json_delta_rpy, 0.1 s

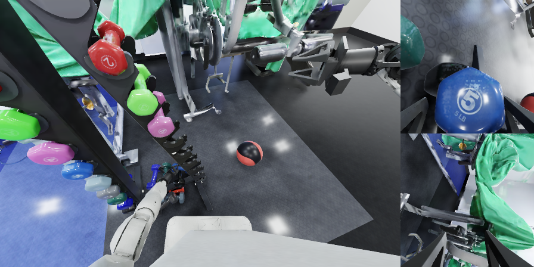R 539 -230 974, 42 85 -31, 6 32 95, 46. L 524 268 123, 79 -30 -53, 25 -62 74, 88. Base. Camera 159 58 1168, 57 -1 -82, 0 -100 0

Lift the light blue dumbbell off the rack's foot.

{"right": {"grip": 0.52}, "left": {"position": {"x": 2.9, "y": 0.2, "z": 0.3}, "rotation": {"roll": -0.3, "pitch": -0.5, "yaw": -0.1}, "grip": 0.95}}
